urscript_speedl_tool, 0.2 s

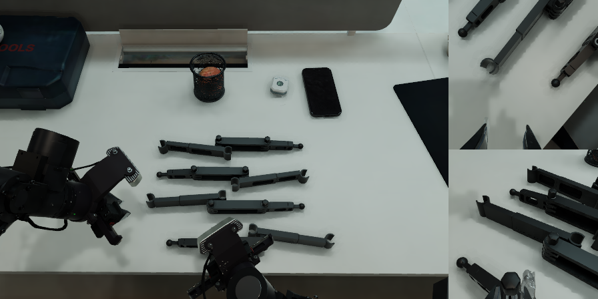R -32 649 199, -51 38 77, 83 0 56, 12. L -196 592 237, 38 89 26, 63 -4 -77, 26. Camera 724, -1 85 52, 100 1 0

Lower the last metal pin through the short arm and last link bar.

speedl(in_tool([-0.026, 0.005, 0.016, 0.00, 0.00, 0.00]), a=5) # right
rq_move(255) # right
speedl(in_tool([-0.055, -0.202, -0.114, 0.93, -0.01, -1.72]), a=5) # left
rq_move(178) # left
